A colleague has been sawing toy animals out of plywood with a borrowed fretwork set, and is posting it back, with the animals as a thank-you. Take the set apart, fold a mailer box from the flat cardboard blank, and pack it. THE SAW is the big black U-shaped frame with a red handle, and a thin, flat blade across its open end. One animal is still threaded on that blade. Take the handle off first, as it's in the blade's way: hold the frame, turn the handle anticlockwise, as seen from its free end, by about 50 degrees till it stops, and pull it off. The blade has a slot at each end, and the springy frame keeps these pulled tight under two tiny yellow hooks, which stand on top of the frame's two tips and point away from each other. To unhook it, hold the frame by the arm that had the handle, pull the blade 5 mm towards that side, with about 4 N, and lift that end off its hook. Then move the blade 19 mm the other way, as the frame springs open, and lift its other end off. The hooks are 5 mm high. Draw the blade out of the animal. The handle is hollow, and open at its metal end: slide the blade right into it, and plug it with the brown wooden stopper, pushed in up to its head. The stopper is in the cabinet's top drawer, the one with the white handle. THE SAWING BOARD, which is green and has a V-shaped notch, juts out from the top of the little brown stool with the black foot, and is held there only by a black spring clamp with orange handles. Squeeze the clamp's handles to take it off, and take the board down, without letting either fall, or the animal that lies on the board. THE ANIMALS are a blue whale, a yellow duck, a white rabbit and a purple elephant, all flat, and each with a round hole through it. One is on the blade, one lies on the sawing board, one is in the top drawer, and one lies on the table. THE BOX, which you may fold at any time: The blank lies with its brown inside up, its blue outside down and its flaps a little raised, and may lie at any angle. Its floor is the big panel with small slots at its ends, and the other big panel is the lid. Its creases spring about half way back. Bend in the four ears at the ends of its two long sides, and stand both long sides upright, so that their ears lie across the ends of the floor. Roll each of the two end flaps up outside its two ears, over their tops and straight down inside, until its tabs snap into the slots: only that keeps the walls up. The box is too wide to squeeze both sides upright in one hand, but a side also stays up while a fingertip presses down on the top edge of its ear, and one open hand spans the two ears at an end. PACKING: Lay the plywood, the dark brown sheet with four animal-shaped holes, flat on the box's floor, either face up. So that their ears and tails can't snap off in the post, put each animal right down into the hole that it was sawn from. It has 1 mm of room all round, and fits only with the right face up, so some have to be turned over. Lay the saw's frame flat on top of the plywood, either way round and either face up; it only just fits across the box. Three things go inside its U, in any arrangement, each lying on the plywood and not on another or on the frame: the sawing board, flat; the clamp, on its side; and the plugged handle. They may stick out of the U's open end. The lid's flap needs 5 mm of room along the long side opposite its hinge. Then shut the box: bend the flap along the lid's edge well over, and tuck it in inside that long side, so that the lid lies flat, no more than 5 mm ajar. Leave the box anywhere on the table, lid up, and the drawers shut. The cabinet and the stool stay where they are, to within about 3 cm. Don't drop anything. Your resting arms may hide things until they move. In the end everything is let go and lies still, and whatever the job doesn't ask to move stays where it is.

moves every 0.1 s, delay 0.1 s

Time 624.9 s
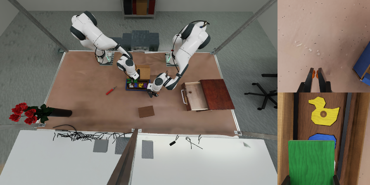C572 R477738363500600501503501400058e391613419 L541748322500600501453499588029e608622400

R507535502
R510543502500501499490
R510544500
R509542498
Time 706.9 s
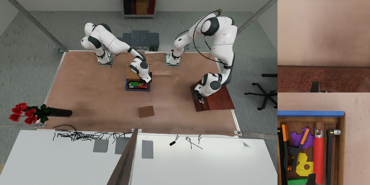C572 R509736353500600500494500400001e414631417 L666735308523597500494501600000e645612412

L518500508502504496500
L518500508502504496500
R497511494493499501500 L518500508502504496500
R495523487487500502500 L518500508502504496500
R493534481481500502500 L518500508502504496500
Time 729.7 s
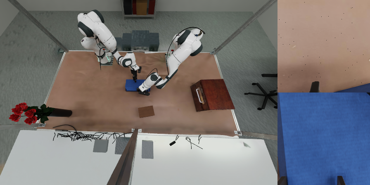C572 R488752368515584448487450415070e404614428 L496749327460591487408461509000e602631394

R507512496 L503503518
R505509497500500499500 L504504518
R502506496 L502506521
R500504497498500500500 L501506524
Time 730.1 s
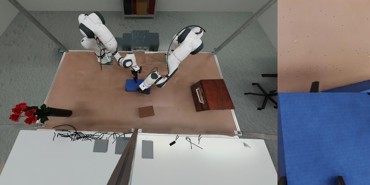C572 R489754368516584449487451414071e405616427 L497749329460590485409461509000e602629396

R499504497 L500506526504501499500
R499503497498501501500 L499505526506501498500
R498503496 L499504523506501499500
R498503497498502501500 L498503522508501499500
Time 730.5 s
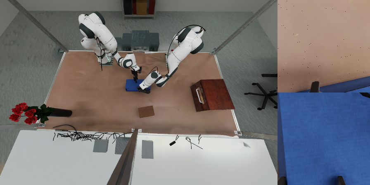C572 R490754368517584448487450414071e405616427 L497750332460591486408461508000e602628396

R498503497497502501500 L498502523511501499500
R498503497497502502500 L498501522516501499500
R498502496498501502500 L497500519519501500500
R498502496 L495499514521502501500
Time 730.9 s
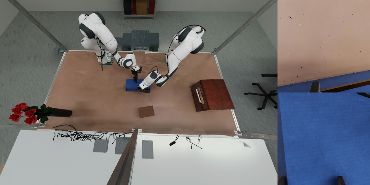C572 R490755368517583448487449415071e405616427 L498751335463593492407463505000e603628396

R498501496 L492500510522502503500
R497500497 L488502509523503505500
R497500497 L486503509523503506500
R497500497 L485504510524503506500e503535476
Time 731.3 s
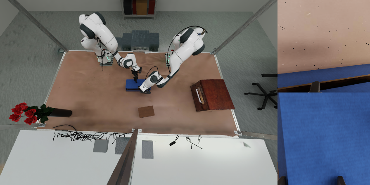C572 R490755368517583447487449415071e406616427 L501750337466594508406467496000e606631393

R497499497 L484503511524503506500
R497499497 L484502512524504507500
R497499497 L484501513524504507500
R497499497 L483500513520504507500
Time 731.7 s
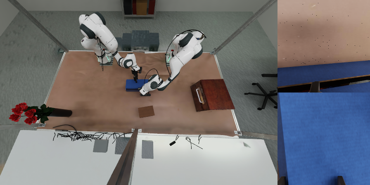C572 R490755368517583447487449415071e406616427 L501750337467592521406468490000e606636390

R497499497 L483500513515504508500
R497499497 L483499513511504508500
R497498497 L483498513509503508500
R497497497 L483496513508503508500
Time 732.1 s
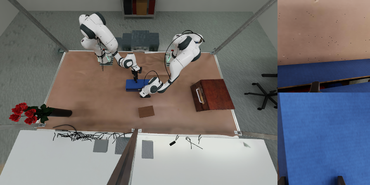C572 R490756368517583447487449415071e406617427 L501752337467590529406470488000e605641387

R497497496 L484495513508503508500
R497497496 L485496510506503507500
R497497497 L487497509506503507500
R497497497 L488496509505503506500
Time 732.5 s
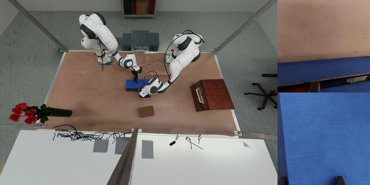C572 R490756368517583447487449415071e406617427 L500751338466589531406468487000e605642387

R497497497 L490497507504502505500
R497497497 L494498504503501504500
R497497497 L496497503502501503500
R497497497 L498497503502501502500
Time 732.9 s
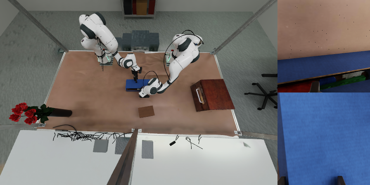C572 R490756368517583447487449415071e406617427 L498751339463587534407465488000e605643386

R497497497 L498497503
R497497497 L498497503
R497497497 L498497503
R497497497 L498497503
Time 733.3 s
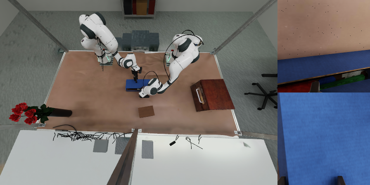C572 R490756368517583447487449415071e406617427 L497751340463586535407465488000e606644386

R497497497 L498497503
R497498496500501501500 L498497503
R497499496502500501500 L498497503
R497500496503500501500 L498497503
R497501496504500501500 L498497503
R497502496506499501500 L498497503
R497503496507499500500 L498497503
R497504496507498500500 L498497503
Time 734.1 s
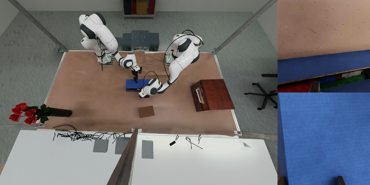C572 R490755368516585449487451414071e406617427 L497751340463586535407465488000e606644386

R497505496507498500500 L498496502
R497506496506499501500 L499496502
R497507497506499501500 L499496503
R496508497506499501500 L499495503
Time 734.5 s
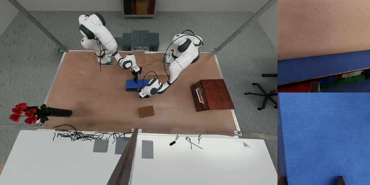C572 R490755368517586452487454412071e405617426 L497752339463586535407465488000e605644386

R496509497506499501500 L499495503
R496509497506499501500 L499495503
R496510497505499501500 L499495503
R496511498505499501500 L499495501
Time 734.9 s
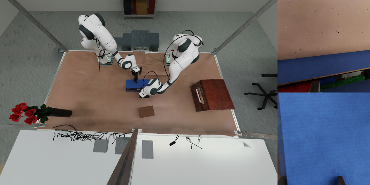C572 R490755367517587454488456411071e405617425 L497752339463586535407465488000e606645385

R496511498505499501500 L499495499
R496512498505499501500 L498495496502501501500
R496512498505499501500 L498495494
R496513498505499501500 L498495492500501501500
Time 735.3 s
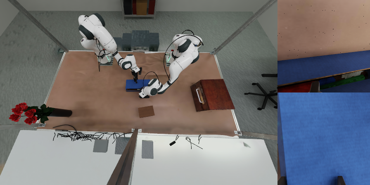C572 R490755367518588455488457411071e404617424 L497752339462585536407465487000e605645385

R496513499504499501500 L498496491498500501500
R496513499504499501500 L498496490496500500500
R496514499504499502500 L499497489494500500500
R496514499504499502500 L499497487493500500500
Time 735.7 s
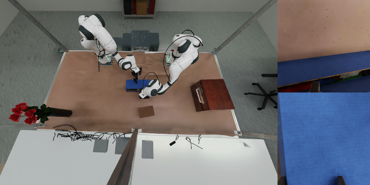C572 R490756367518588456488458410071e404617424 L497751337461585536408464487000e605646385

R496514500504499502500 L500497486491500500500
R496514500504499501500 L501498487490501499500
R496513500504499501500 L503498487489501498500
R496512500504499501500 L505498487489501497500
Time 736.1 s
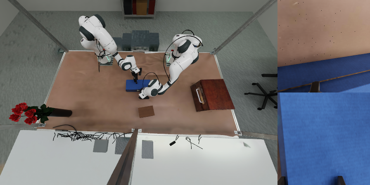C572 R490757367518588457488458410071e405618423 L495750335459585533409461488000e605646385

R497509501504499501500 L507499486488501497500
R498505502503499501500 L510500485488501496500
R499503504503498501500 L513501487490500496500
R499503504503498501500 L514502488491500496500
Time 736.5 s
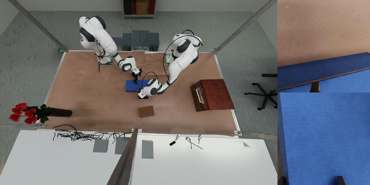C572 R490759366517589458488459410071e405619422 L493749334458586530409459490000e604646385

R499503504503499501500 L515502489491500496500
R499503504503499500500 L515502489492500495500
R499503504503499500500 L515502489492500495500
R499503504503499500500 L514501491494500496500
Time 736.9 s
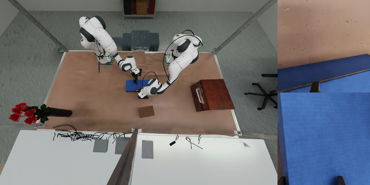C572 R490759366517589458488459410071e405619422 L494750333459587527409460492000e605644386

R499503504503499500500 L510500494495500497500
R499503504503499500500 L506500497498500498500
R499503504503499500500
R499503504503499500500
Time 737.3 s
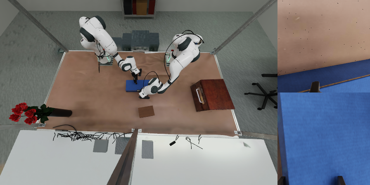C572 R490759366517589458488459410071e405619422 L497749331462589523408462494000e605642387

R499503504503499500500 L498502500
R499503504503499500500 L498502500
R499503504503499500500 L497502500
R499503504503499500500 L497502500
R499503504503499500500 L497502500
R499503504503499500500 L497502500
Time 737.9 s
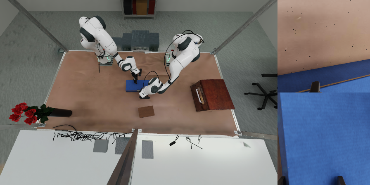C572 R490759366517589458488459410071e405619422 L497749331462589523408462494000e605642387

R499503504503499500500 L497502500
R499503504503499500500 L497501499
R499503504503499500500 L498500498
R499503504503499500500 L498499498
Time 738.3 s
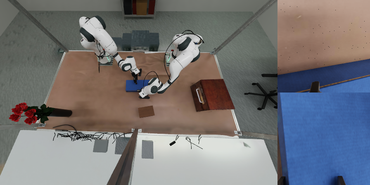C572 R490759366517589458488459410071e405619422 L497750332462589524408463493000e605642387

R499503504503499500500 L498498497
R499503504503499500500 L498498498
R499503504503499500500 L498499499
R499503504503499500500
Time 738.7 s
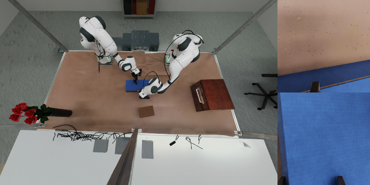C572 R490759366517589458488459410071e405619422 L497750331462589524408462493000e605642387

R499503504503499500500
R499503504503499500500
R499503504503499500500
R499503504503499500500
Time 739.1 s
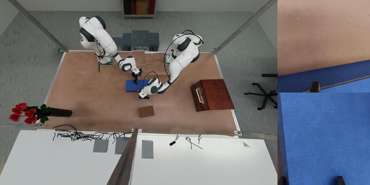C572 R490759366517589458488459410071e405619422 L497750331462589524408462493000e604642387

R499503504503499500500
R496493509503499500500 L504490498496500494500
R494482514503499500500 L507480496491501487500
R492472518503499500500 L510470495488502482500
R490462523503498501500 L512462495485503478500
R484452526 L516458494484503477540
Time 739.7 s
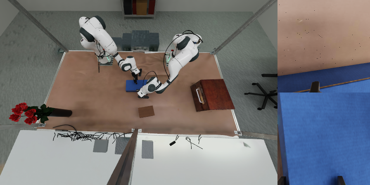C572 R490759366517590459487461409071e404618422 L497747330471594519404471497000e602640389

R477446526 L519458493484502477540
R463446522500498503500 L527464496486502481540
R452449518500499504500 L534471498489501484540
R453459515501499504500 L533480500493501489540
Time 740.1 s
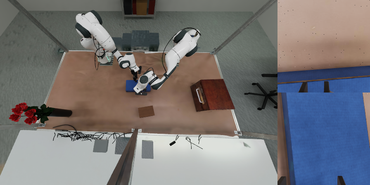C572 R487747369518590461488462408071e398612427 L500735329494600504400494503037e595632397

R450463513501498504500 L543488505495500493540
R450466512501498504500 L551492510497500496538
R451467512501498504500 L555493514498500497526
R451466512501498503500 L560492516498500498513
